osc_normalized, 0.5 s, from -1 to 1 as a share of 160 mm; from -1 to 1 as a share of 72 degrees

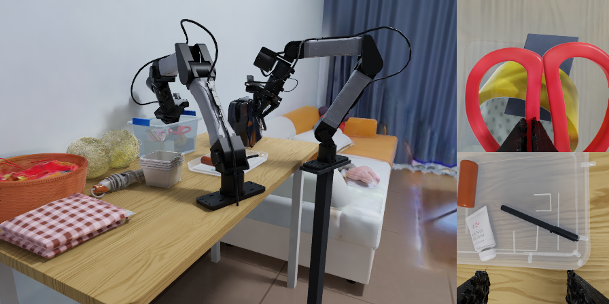R 190 -69 175, 30 34 -89, 28 -93 -26, 51. L 485 95 101, 18 -39 -90, -93 -37 -3, 6. Camera -598 780 349, 72 -64 -26, -67 -75 0

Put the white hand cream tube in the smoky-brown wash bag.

[-0.242, 0.200, -0.352, 0.069, -0.030, 0.134, -0.07, 0.001, 0.002, -0.001, 0.000, 0.000, 0.000, 1.00]
